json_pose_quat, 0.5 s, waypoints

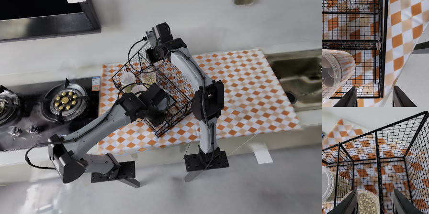R 491 -10 256, 59 40 -71, 50 -86 -7, 36. L 178 -26 201, 23 -37 -90, -83 -56 1, 36. Camera -152 -7 891, 48 -3 -88, -11 -99 -2
{"right": {"position": [0.491, -0.010, 0.256], "rotation": [0.130, -0.895, -0.228, -0.360], "gripper": 0.036}, "left": {"position": [0.178, -0.026, 0.201], "rotation": [0.110, 0.861, -0.458, 0.194], "gripper": 0.036}}

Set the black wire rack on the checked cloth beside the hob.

{"right": {"position": [0.400, -0.063, 0.252], "rotation": [0.148, -0.965, 0.071, -0.203]}, "left": {"position": [0.308, 0.031, 0.278], "rotation": [0.039, 0.769, -0.494, 0.403]}}
